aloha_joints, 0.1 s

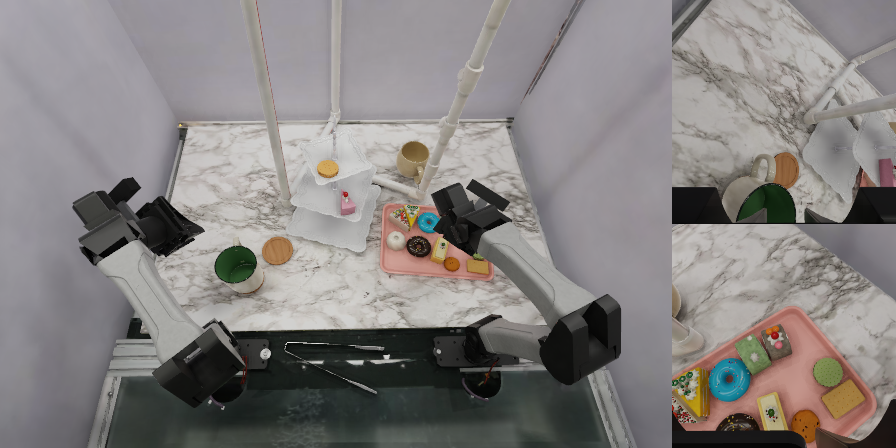R joints 23 69 54 -52 35 58, 253 -267 131, 52 -39 -76, -64 -76 -5, 58. L joints 40 61 69 -70 38 -2, 210 344 243, 68 -23 -69, 31 -77 56, 32. Camera -167 42 961, 49 -1 -87, -1 -100 0
[0.700, 1.063, 1.212, -1.220, 0.662, -0.038, 0.44, 0.410, 1.209, 0.937, -0.901, 0.606, 1.005, 0.78]

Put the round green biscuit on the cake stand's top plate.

[0.700, 1.063, 1.212, -1.220, 0.662, -0.038, 0.44, 0.300, 1.153, 0.800, -0.834, 0.648, 0.988, 0.78]
